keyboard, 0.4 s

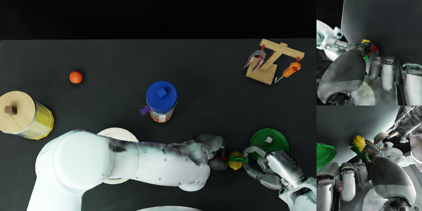R 262 890 50, -78 60 16, -19 2 -98, 10, tips -46 -83 194, -46 -103 195, -26 -72 102, -8 -80 92, 10 -87 83. L 211 931 53, 51 77 -39, -5 47 88, 10, tips -40 88 188, -42 108 190, -23 77 100, -6 82 91, 13 89 80. Camera 951, 0 97 24, 100 0 0

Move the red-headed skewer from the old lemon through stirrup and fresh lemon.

R> x10 L> s1 z27 thumb -6 -12 5 index -3 10 4
